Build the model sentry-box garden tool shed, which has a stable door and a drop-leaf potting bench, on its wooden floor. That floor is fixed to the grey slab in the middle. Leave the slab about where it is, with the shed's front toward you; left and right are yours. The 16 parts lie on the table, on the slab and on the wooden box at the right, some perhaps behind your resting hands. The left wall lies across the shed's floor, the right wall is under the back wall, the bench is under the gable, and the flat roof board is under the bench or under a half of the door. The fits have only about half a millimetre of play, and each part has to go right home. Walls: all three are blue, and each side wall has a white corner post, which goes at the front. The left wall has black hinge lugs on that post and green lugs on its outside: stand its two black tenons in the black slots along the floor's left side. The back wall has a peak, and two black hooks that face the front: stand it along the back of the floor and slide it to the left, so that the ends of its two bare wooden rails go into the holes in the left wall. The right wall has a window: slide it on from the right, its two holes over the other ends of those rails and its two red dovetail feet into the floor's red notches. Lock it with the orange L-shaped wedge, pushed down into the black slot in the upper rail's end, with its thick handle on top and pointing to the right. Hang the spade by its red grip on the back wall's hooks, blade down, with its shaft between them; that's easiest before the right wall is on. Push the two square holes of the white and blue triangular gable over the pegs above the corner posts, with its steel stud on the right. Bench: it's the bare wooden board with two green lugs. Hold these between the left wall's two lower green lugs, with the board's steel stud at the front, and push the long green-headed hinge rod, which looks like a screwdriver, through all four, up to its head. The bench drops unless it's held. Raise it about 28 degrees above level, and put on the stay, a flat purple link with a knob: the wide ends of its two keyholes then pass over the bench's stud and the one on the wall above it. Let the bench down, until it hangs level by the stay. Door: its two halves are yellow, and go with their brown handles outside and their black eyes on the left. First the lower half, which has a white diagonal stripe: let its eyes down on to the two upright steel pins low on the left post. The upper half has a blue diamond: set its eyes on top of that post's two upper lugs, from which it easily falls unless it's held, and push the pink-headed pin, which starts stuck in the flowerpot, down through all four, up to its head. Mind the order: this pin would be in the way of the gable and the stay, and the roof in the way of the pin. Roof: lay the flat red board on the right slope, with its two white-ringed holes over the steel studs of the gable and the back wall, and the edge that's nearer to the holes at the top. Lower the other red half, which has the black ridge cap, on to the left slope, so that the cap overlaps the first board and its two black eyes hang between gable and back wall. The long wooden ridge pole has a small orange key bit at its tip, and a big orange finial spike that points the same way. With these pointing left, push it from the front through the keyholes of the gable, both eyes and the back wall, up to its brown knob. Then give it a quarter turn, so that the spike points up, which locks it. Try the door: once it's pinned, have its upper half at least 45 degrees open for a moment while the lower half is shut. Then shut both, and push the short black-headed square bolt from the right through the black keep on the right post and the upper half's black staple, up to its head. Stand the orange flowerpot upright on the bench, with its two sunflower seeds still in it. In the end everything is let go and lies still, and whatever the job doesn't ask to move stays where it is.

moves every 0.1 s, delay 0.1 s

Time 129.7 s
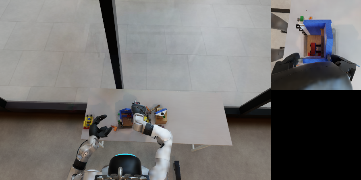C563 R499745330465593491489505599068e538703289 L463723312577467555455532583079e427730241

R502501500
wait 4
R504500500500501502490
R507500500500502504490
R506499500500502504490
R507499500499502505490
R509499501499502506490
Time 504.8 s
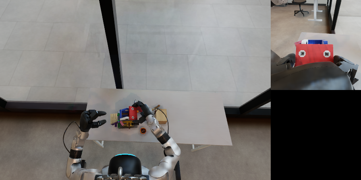C563 R501737330409541494493499600083e552721274 L462700312593520532512404527063e426727251

R497503499
R498502499
R498502499
R498502499
R499501499
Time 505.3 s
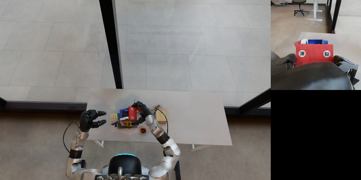C563 R500737330409541494493499600083e552721274 L462700312593520532512404527063e426727251

R499501499
hold
hold
R500500500
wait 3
R500500500500500500518
R500500500500500500518
R500500500500500500515
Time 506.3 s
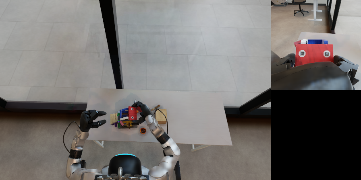C563 R500738330409542494493499600084e552721274 L462700312593520532512404527063e426727251

R501498501501500500510
R501498501501500500507
R501498501501500500506
R501498501501501500505
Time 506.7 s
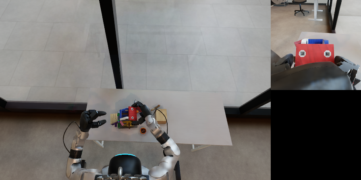C563 R500738330409542494493499600090e551721274 L462700312593520532512404527063e426727251

R501498501501501500505
R501499501
hold
hold
